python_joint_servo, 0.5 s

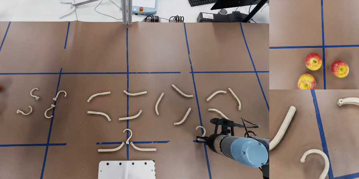R joints 7 -106 126 -67 85 97, 205 -376 48, 15 -3 -99, -21 -98 0, 17. L joints -94 -92 -95 -84 -137 4, 510 824 269, 5 -1 -100, -4 -100 0, 88. Camera 190 -22 798, 36 -3 -93, -3 -100 2
right.servo_j([0.115, -1.847, 2.200, -1.176, 1.480, 1.698])
right.gripper.move(0.017)
left.servo_j([-1.647, -1.599, -1.655, -1.458, -2.386, 0.078])
left.gripper.move(0.088)

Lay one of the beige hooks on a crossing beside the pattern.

right.servo_j([0.110, -1.865, 2.200, -1.176, 1.478, 1.762])
right.gripper.move(0.000)
